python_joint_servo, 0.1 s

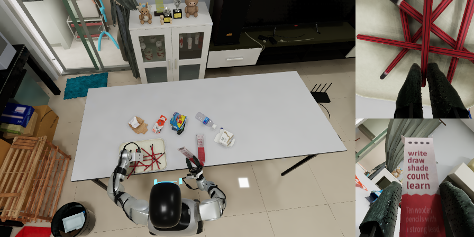R joints -17 -23 43 46 -42 -45 -69, 306 -100 115, 77 40 51, -6 -74 67, 42. L joints -53 62 -51 24 18 15 -72, 333 274 33, 20 5 -98, -98 -4 -20, 5. Camera -101 -13 1185, 54 -2 -84, -3 -100 0
right.servo_j([-0.293, -0.397, 0.751, 0.804, -0.727, -0.786, -1.211])
right.gripper.move(0.042)
left.servo_j([-0.921, 1.090, -0.883, 0.414, 0.314, 0.267, -1.253])
left.gripper.move(0.005)

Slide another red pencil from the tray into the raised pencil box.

right.gripper.move(0.000)
left.servo_j([-0.943, 1.162, -0.859, 0.250, 0.311, 0.333, -1.306])
left.gripper.move(0.001)
